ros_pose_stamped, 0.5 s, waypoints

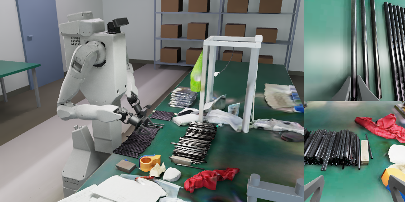R 450 -250 167, 93 0 -36, -1 -100 -2, 89. L 252 158 16, 60 -19 -78, 0 -97 24, 9. Camera 961 -1656 903, -32 88 -34, 94 34 0
right_pose: {position: {x: 0.4503, y: -0.2499, z: 0.1669}, orientation: {x: -0.825, y: 0.012, z: -0.565, w: 0.007}}
right_gripper: {position: 0.0889}
left_pose: {position: {x: 0.2520, y: 0.1578, z: 0.0164}, orientation: {x: 0.942, y: 0.039, z: 0.313, w: 0.114}}
left_gripper: {position: 0.0086}

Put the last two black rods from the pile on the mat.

left_pose: {position: {x: 0.2577, y: 0.1582, z: 0.0186}, orientation: {x: 0.941, y: 0.039, z: 0.315, w: 0.114}}
left_gripper: {position: 0.0159}
